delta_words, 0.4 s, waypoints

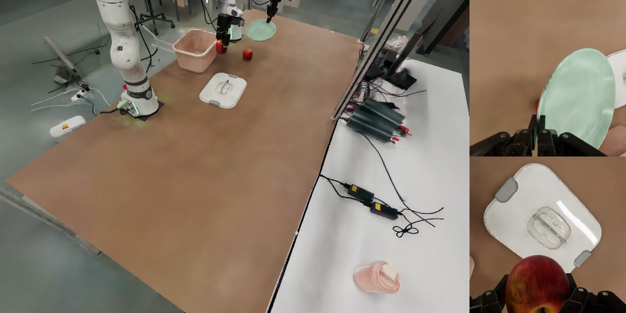R -37 635 1224, -10 97 -24, 41 -18 -89, 68. L 267 609 1587, -21 93 -29, -54 -36 -76, 5. Camera 868, 5 80 59, 100 -6 0

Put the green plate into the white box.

R right 0 tipaway 0 close 40 L left 169 near 56 tipaway 1 ccw 7 tipright 1 close 5
